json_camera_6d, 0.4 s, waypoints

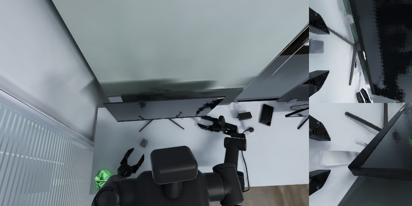R 349 132 1290, -74 -18 64, 51 -78 36, 58. L -103 315 1093, 49 -64 59, 86 46 -21, 72. Camera 1251, -1 -42 -91
{"right": {"position": [0.349, 0.132, 1.290], "rotation": [-0.437, -0.595, -0.675, 0.508, -0.782, 0.361], "gripper": 0.058}, "left": {"position": [-0.103, 0.315, 1.093], "rotation": [0.136, -0.611, -0.780, 0.859, 0.465, -0.214], "gripper": 0.072}}

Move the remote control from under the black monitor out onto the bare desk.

{"right": {"position": [0.316, 0.116, 1.299], "rotation": [-0.435, -0.593, -0.677, 0.507, -0.783, 0.360], "gripper": 0.054}, "left": {"position": [-0.103, 0.315, 1.094], "rotation": [0.135, -0.611, -0.780, 0.859, 0.464, -0.214], "gripper": 0.073}}
